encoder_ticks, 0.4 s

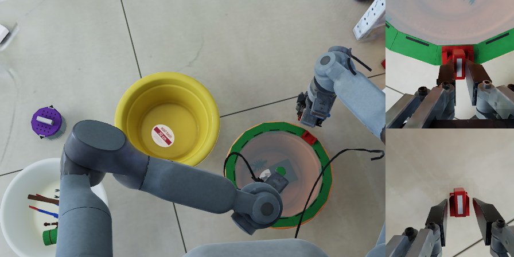R joints -11 57 -60 47 -40 43 -44, 464 -306 36, -11 5 -99, 38 93 0, 31. L joints 6 -84 83 -101 -129 26 -72, 192 -99 144, 4 -4 -100, -71 -70 0, 12. Camera 112 53 1433, 23 -1 -97, -6 -100 0
1928,2697,1365,2580,1588,2539,1545,31,2120,1094,2990,902,582,2346,1233,12

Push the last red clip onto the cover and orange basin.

1927,2695,1364,2585,1588,2535,1545,0,2120,1094,2990,902,582,2346,1233,0
